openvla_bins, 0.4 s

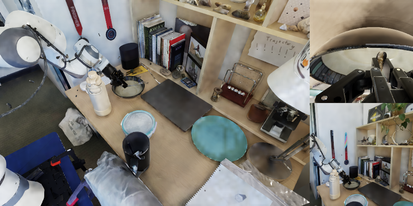R -187 -111 1063, 65 60 47, 16 -70 69, 14. Camera 744, 0 -69 -72

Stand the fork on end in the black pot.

129 116 116 128 128 127 0
